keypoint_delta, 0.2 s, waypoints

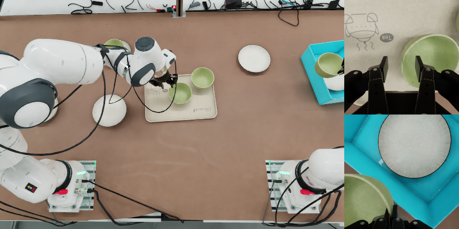R 760 853 490, -15 98 11, 69 18 -70, 6. L -47 940 471, 18 98 2, 98 -18 1, 45. Camera 1038, -2 95 32, 100 2 0

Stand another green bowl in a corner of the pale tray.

R460498485507500503499498512 L476472496505499493496501494
